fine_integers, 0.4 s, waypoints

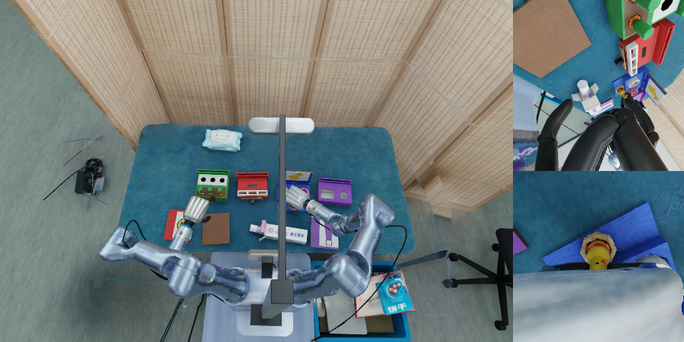R 400 -138 52, 8 -4 -100, 50 87 0, 17, tips -6 99 109, -24 113 138, -25 80 84, -39 82 69, -57 80 62. L 308 234 170, 17 -67 -72, 87 -24 43, 62, tips 32 85 126, 56 135 144, 46 80 85, 53 84 62, 67 80 48. Camera -134 30 1366, 47 1 -88, 3 -100 0
39954,-13787,5194,7886,29528,-331,1710,-593,9931,10942,-2420,11322,13826,-2461,8021,8354,-3925,8221,6927,-5667,7977,6159,30754,23410,16975,20156,13079,-3062,6188,3235,8457,12649,5650,13450,14404,4616,7980,8459,5317,8436,6207,6677,8026,4823

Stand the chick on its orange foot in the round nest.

39986,-13809,4869,7882,29519,-339,790,-592,9931,10943,-2418,11303,13818,-2461,8021,8354,-3924,8222,6925,-5667,7977,6159,30771,23409,16988,20146,13077,-3070,6699,3202,8523,12583,5651,13423,14401,4616,7980,8459,5317,8436,6207,6677,8026,4823
